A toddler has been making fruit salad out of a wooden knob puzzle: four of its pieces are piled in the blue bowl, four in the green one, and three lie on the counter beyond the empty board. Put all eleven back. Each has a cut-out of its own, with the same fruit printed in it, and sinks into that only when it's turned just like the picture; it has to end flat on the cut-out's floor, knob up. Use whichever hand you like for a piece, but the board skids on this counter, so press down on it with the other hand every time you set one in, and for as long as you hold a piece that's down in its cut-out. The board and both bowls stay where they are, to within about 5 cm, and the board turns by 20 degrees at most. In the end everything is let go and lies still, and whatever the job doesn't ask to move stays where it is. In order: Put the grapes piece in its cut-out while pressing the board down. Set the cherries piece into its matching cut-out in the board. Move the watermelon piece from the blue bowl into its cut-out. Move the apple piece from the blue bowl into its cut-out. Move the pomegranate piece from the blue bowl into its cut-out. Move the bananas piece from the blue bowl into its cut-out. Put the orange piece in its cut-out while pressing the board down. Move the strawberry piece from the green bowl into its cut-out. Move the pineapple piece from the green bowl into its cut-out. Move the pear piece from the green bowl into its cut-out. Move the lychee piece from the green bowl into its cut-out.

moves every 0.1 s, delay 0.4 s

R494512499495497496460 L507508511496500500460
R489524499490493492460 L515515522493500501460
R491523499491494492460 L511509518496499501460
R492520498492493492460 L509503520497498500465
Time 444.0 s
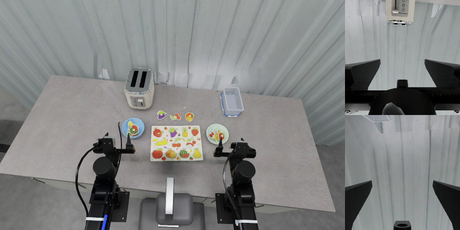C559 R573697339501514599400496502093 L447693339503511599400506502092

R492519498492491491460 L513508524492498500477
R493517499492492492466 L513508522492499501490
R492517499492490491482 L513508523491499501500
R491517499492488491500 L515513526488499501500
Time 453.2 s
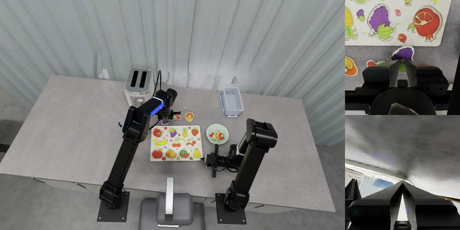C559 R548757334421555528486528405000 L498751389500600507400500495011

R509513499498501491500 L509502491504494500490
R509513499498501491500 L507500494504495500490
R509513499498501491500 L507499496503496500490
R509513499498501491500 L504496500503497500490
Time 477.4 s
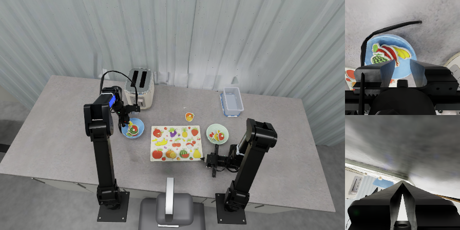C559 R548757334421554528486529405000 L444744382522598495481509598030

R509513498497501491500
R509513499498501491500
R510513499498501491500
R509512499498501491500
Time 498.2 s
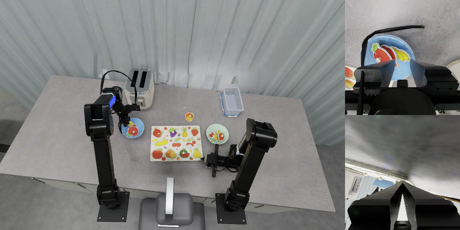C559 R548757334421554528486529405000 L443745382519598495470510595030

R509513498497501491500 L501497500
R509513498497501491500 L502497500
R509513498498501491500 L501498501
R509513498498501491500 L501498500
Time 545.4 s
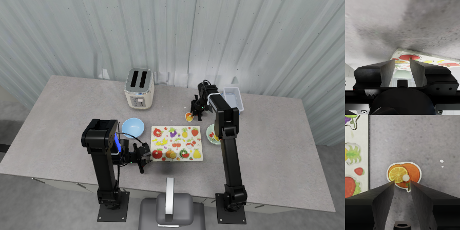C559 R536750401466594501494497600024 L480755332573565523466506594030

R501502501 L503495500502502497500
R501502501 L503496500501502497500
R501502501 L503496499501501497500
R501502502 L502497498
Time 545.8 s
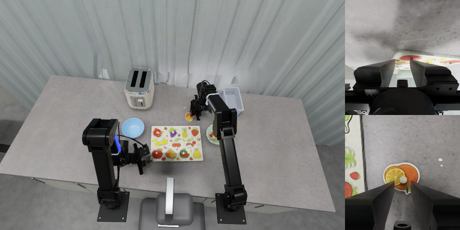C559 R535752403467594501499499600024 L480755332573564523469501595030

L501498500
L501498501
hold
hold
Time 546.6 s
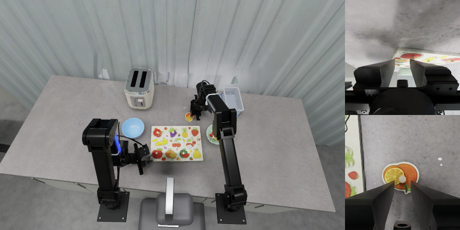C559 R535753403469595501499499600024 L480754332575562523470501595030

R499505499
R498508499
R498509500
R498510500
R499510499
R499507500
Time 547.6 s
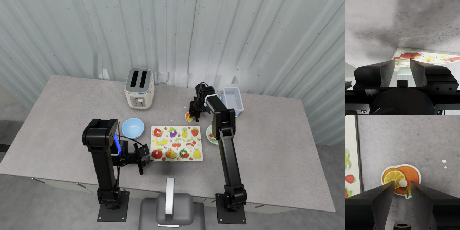C559 R534756403469595501499499600024 L480754332575562523470500595030

R500505499
R500504500
R500505500
R500506500
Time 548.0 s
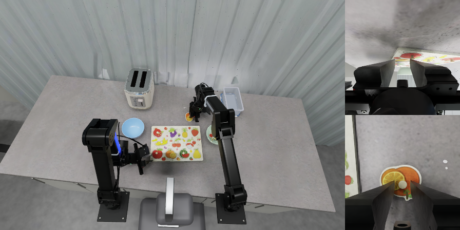C559 R534758403469595501499499600024 L480754332575562523470500595030

R500505500
R500500500
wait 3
R500500500500500500476 L500503500500501500470
R500500500500500500476 L501506500500501500470
R500500500500500500487 L502509500500501500483
R500500500500500500489 L501509500
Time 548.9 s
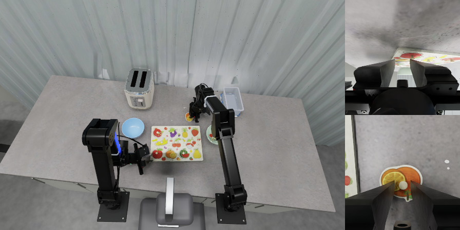C559 R534759403469595501499499600024 L480754332575562523470500595030

R500492498500499500489 L500508500
R499483496500498500489 L498507499
R494474487500492499490 L497507498
R489467481502487498490 L496507498
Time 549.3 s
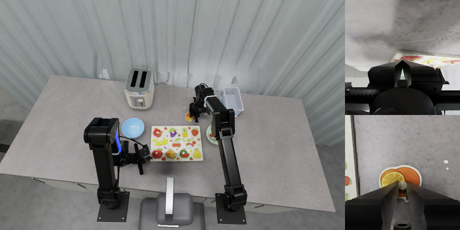C559 R534758403469595501499499600012 L481756332575562523471500596000

R490475485502489498490 L496507498
R489482481502486498490 L494510498499500503500
R490485473501482498490 L492512497499499504500
R491487480501486499490 L492512497499499505500
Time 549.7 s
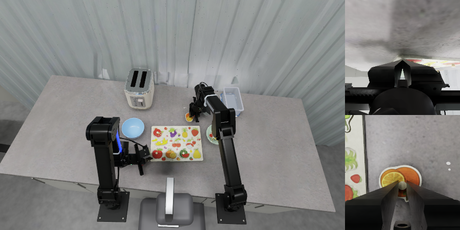C559 R533754400470595499495500600012 L481758332577560523471500596000

R488487481502485499490 L493511497498499506500
R488490474502482499490 L493511497498498506500
R490491480502486499490 L493511497497498506500
R487492480502485500490 L493511498497498506500
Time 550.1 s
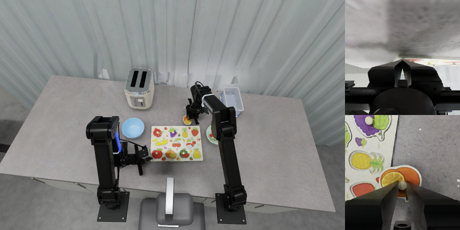C559 R529748391473596494477500597012 L481758332579557523473500596000

R488494475502482499490 L493511497497498506500
R490494480501486500490 L493511497497498507500
R488494480502484501490 L493511497497498507500
R487496475501482501490 L493511498497498507500
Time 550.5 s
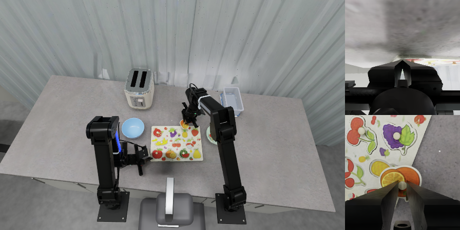C559 R525746382475596489460500592012 L481758332580556523473499596000

R489496480501486500490 L492511498497498507500
R487497480501485501490 L492511498498498507500
R487498475501482501490 L493511497498498507500
R490497481501486501490 L493511497498498507500
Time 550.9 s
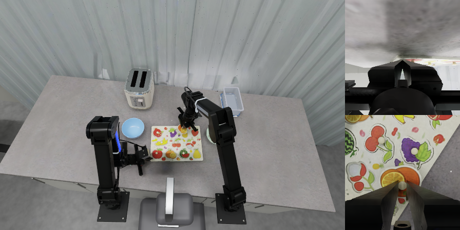C559 R521745373479596485444501583012 L481758332580556523473499596000

R488498480501485502490 L493511498497498507500
R487500476501482502490 L493511498497497506500
R489500481501486502490 L492511497497497506500
R487502480500485502490 L492511498497498507500
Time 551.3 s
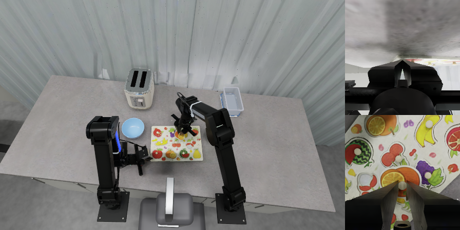C559 R517746363482596480429502570012 L481758332580556523473499596000

R487503478500483503490 L493511498497498507500
R489502481500486503490 L493511497497498507500
R489503484500489503490 L493511497498498507500
R490503488501491503490 L492511498498497507500
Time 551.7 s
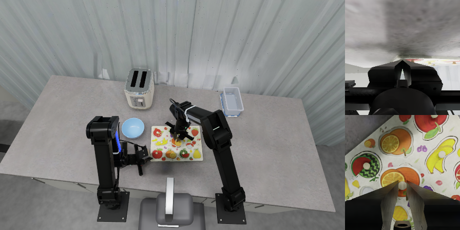C559 R513748355485596476417502556012 L481758332580556523473499596000

R490504486500491503490 L492511498497497507500
R491503487500492502490 L493511498497498506500
R494502492500494502490 L493511498497498506500
R495503494500496502490 L493511498497498507500
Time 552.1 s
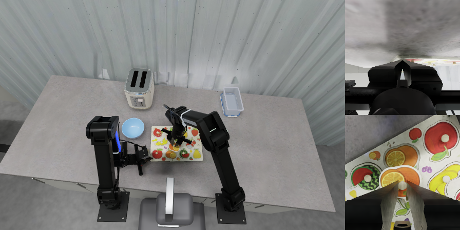C559 R509751347488595472410501543012 L481758332580556523473499596000

R496504495500497502490 L493511498497498507500
R496505495 L492511498497498507500
R496505495 L492511498497497507500
R496505496500498501490 L493511498498498507500
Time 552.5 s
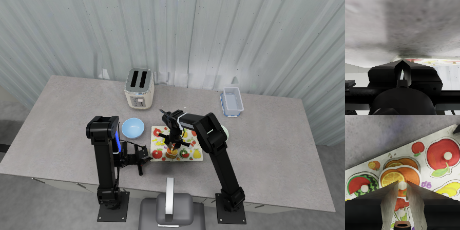C559 R507752343489595471406500535012 L481758332580556523473499596000

R496505496 L493511498498498507500
R497503497 L492511498498497507500
R498500499 L492511498498497507500
L492511498497498507500
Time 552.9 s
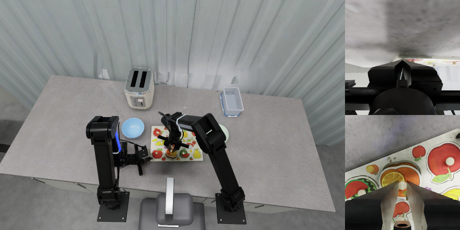C559 R506755341490595471405500533012 L481758332580556522473499596000

L493511498497498507500
L493511497497498507500
L492511498497497507500
L492511498497497507500
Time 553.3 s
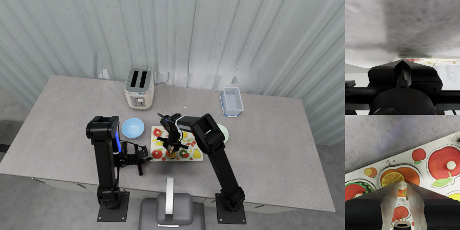C559 R505756340490595471405500532012 L481758332580556523473499596000

L492511498497497507500
R500500500 L492511498497498507500
R500501500 L493511498497498507500
R500502499 L493511497497498507500
R501503499 L492511498498497507500
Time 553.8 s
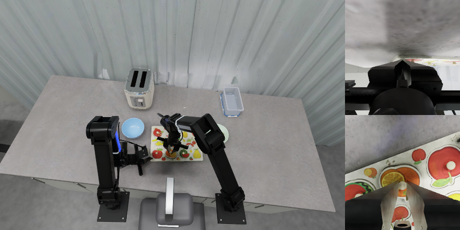C559 R505756340490595471405500532012 L481758332580556523473499596000

R501505499 L492511498498497507500
R500507500 L493511498497498507500
R500506499 L493511498497498507500
R501503499 L492511498497498507500
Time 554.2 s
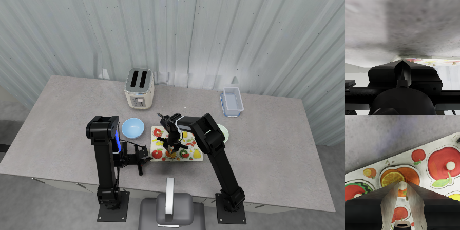C559 R505756340489595471405499532012 L481758332580556523473499596000

L492511498497497507500
L493511498497498507500
L493511498497498507500
L492511498497497507500
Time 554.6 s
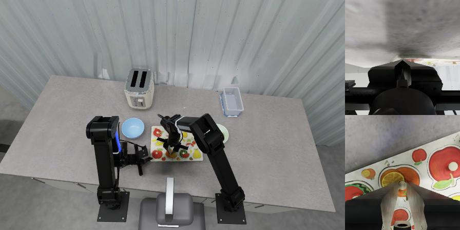C559 R505758340489595471405499532012 L481758332580556523473499596000

L492511498498497507500
L492511498498497507500
L493511498497498507500
L493511498497498507500
L492511498497498507500
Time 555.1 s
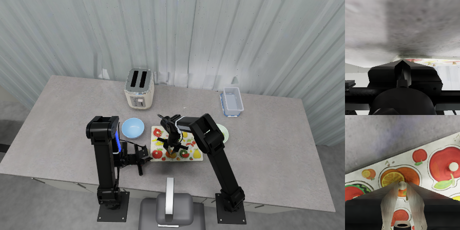C559 R505758340489595471405499532012 L481758332580556523473499596000

L492511498497497507500
L492511498497498507500
R500500500499500500519 L493511498497498507500
R500499500499500500519 L493511498497498507500
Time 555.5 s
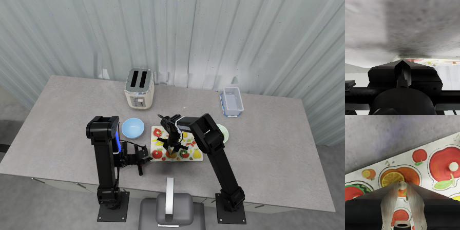C559 R505758340489595471405499532012 L481758332580556523473499596000

R500498500500501500516 L492511498498497507500
R498497501 L492511498498497507500
R498491501 L492511498497498507500
R498484501 L493511498497498506500
R503477503 L493511498497498506500
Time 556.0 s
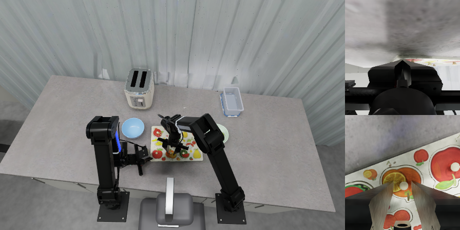C559 R506758340490595470405500532028 L481758332580556523473499596000

R508473506501499500500 L493511498498498507500
R519475512503498500500 L493511498497498507500
R528478516504497500500 L492511498497498507500
R531482517504497499500 L492511498497497507500
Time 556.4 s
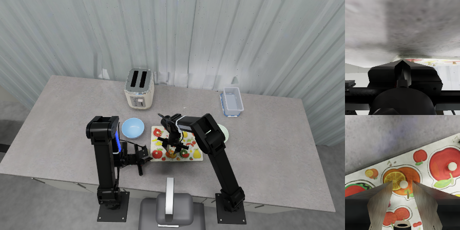C559 R506755340489595470405499532029 L481758332580556523473499596000

R533486516504496498500 L493511498498497507500
R534489515505495499500 L493511498498498507500
R536490516505495499500 L492511498497498507500
R523493512504496499500 L492511498497498507500
